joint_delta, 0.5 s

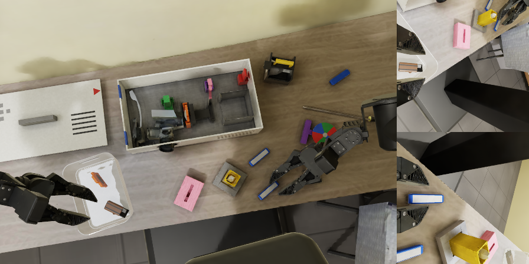R joints 104 -126 -35 -79 -26 -51 31, 183 -183 19, -42 70 -57, 86 52 1, 33. L joints 100 83 76 -116 21 -23 -74, 202 289 191, -33 -56 -76, -86 50 0, 38. Camera 202 34 990, 16 -3 -99, -16 -99 0

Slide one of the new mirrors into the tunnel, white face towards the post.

R509494496508502499495499 L499500501499501503499501
